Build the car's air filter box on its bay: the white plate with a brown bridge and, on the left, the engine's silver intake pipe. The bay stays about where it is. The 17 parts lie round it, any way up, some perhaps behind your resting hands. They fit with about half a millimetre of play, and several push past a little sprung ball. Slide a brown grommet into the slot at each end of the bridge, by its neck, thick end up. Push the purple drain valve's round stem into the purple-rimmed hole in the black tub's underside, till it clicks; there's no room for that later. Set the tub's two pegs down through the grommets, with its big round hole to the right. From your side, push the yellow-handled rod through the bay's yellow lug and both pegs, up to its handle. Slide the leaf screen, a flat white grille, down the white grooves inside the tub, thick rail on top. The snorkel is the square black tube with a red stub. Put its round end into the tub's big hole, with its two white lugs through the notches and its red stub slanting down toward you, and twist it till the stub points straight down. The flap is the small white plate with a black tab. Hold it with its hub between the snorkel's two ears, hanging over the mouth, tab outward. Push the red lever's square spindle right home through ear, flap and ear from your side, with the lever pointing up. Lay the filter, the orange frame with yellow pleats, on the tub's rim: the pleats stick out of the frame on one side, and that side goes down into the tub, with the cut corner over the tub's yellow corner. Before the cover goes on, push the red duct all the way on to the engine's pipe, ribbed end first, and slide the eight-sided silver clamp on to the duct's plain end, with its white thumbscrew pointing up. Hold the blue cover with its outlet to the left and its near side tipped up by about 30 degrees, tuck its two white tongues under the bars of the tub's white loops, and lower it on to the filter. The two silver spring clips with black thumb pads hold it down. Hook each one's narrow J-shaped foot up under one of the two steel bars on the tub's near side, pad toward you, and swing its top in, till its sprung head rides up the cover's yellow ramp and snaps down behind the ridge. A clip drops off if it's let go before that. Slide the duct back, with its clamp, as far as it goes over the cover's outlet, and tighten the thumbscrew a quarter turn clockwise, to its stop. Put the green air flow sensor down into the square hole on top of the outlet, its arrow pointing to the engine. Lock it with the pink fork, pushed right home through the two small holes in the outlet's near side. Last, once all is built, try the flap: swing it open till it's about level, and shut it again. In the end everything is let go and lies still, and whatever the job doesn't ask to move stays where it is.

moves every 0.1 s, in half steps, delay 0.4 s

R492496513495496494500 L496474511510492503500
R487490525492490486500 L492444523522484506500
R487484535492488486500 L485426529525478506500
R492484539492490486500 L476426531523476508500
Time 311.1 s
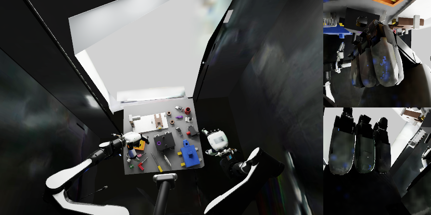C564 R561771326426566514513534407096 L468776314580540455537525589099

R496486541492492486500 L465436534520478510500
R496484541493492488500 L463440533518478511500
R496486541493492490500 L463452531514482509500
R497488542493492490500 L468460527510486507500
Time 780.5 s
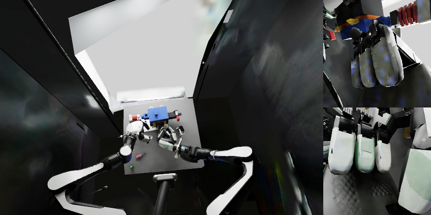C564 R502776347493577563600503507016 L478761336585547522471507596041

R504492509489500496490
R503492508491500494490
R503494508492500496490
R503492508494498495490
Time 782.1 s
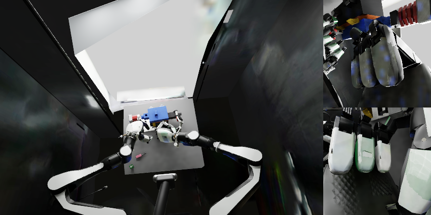C564 R502773350500596527600497509016 L478761336585547522471507596041

R500500500497498500490
R502502496506500501490
R502502496
R500500497
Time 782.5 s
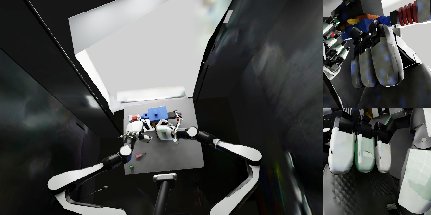C564 R502773351502599515599496510016 L478761336585547522471507596041

hold
hold
hold
hold
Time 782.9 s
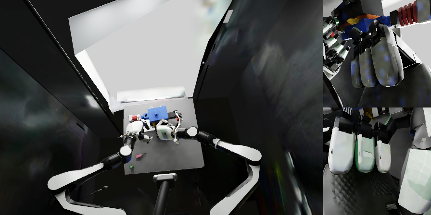C564 R502773350502598517599496510016 L478761336585547522471507596041

R500498500501500502526
R500500500501498502526
R502500499500500500519
R500502500499500498512
R498502501502500499508
R497500502502500499507
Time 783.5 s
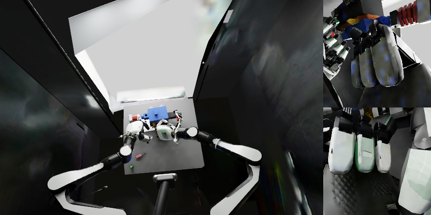C564 R502772350501598518599497510024 L478761336585547522471507596041

R498500501500500500506
R498500501500498500505
R498502501500500500505
R498484497
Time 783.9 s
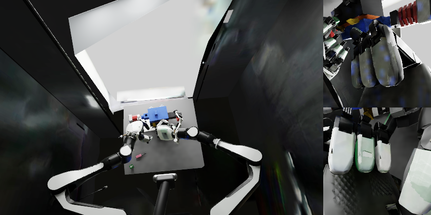C564 R502773350502598517599496509031 L478761336585547522471507596041

R497468492
R495454494
R498454494
R499472498
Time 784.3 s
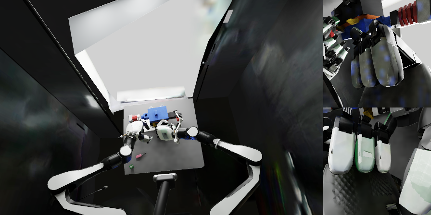C564 R502772350502599516600496509032 L478761336585547522471507596041

R500492503
hold
hold
hold
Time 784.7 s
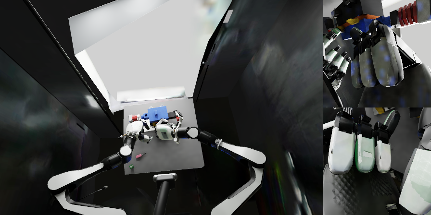C564 R501764348501599517600497509032 L478761336585547522471507596041

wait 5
R499476508491500504500
R499452518481500512500
R503432540480502513500 L524498505501504504500
R511434547476502511500 L549498505504508509500
R509456536486500508500 L546496505504506505500
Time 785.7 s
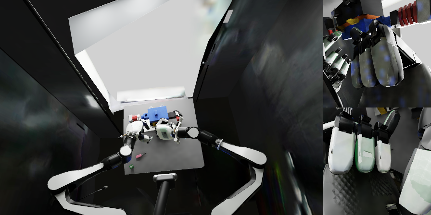C564 R502764348502599516599497510032 L478761336585547522471507596041

R509460536485502506500 L547500499506514511500
R512454536476504508500 L541500501508518521500
R507460532486502505500 L530498503505510514500
R510458533485504506500 L532498503506512511500
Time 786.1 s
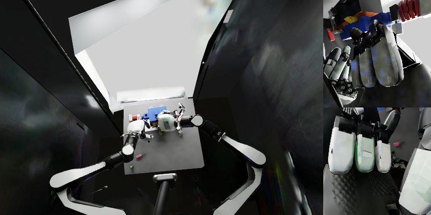C564 R503752356493600501599507508032 L483760337584551521473503596041

R516454531476502508500 L532502503510516520500
R518438537476504511500 L537504502511520524483
R518432534473504511500 L543502500510520523483
R510460520485502506500 L546502501510520523490
